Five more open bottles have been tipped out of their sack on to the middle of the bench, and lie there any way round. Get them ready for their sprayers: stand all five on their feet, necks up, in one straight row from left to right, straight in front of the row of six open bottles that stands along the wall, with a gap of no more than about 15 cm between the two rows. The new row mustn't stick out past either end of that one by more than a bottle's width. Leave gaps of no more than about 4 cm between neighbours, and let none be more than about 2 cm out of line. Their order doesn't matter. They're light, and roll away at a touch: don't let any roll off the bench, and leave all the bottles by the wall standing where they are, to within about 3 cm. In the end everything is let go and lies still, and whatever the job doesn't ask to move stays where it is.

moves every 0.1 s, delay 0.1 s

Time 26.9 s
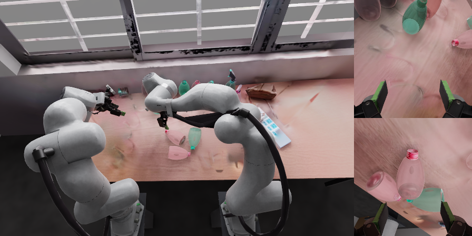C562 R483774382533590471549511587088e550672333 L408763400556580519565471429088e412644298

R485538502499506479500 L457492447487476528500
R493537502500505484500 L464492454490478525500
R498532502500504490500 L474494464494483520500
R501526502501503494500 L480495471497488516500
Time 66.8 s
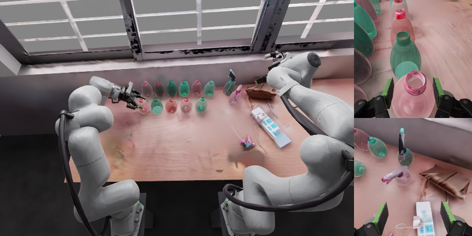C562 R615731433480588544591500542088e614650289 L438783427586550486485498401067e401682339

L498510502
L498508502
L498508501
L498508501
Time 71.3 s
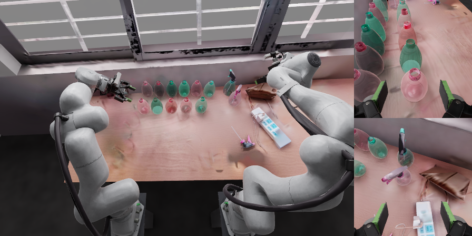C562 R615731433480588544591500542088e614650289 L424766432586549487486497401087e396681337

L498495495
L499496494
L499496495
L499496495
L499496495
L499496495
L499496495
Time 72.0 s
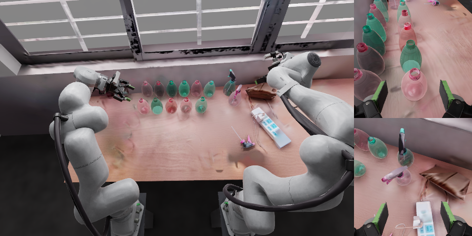C562 R615731433480588544591500542088e614650289 L424765432586549486486497401087e396681337

L499496496
L499495497
L500496498
L500497498
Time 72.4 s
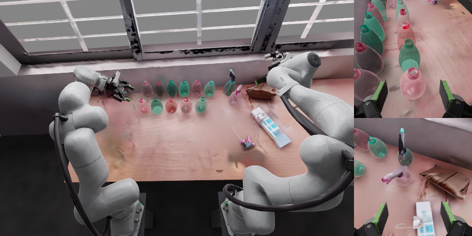C562 R615731433480588544591500542088e614650289 L423764431585550485485497401087e396680337

L500498498
L501498498
L501498498
L501498498
L501498498
L501498498
L501498498
L500498498
L500499498
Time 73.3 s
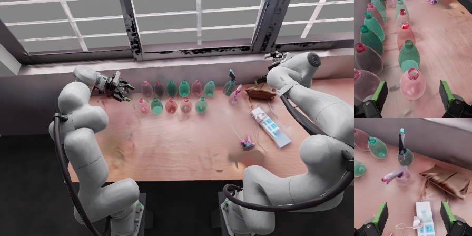C562 R615731433480588544591500542088e614650289 L423764431585550485485497401087e396680336

hold
L500500498
L501501498
L501501498
L501501498
L501501498
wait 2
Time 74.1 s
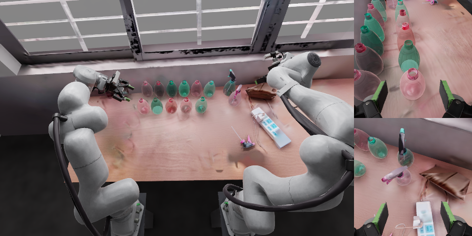C562 R615731433480588544591500542088e614650289 L423764431585550485485497401087e396680336

hold
hold
hold
hold
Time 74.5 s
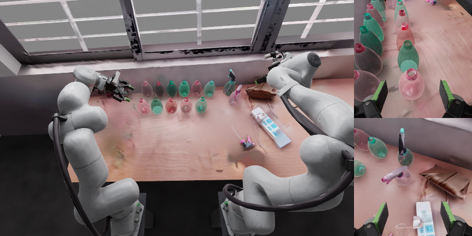C562 R615731433480588544591500542088e614650289 L423763430585550485485496401087e396679336

hold
hold
hold
hold
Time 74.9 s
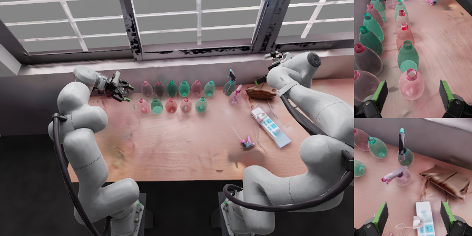C562 R615731433480588544591500542088e614650289 L423763430585550485485496401087e396679336

done
